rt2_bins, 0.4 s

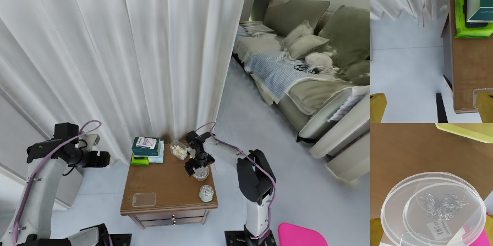R 306 -109 70, 0 0 -100, 50 -86 0, 94. L 262 352 239, 42 0 -91, 0 -100 0, 85. Camera -89 -11 822, 70 -3 -71, -2 -100 2

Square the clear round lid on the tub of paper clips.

0 128 128 128 128 128 128 0 128 128 128 128 128 128 25
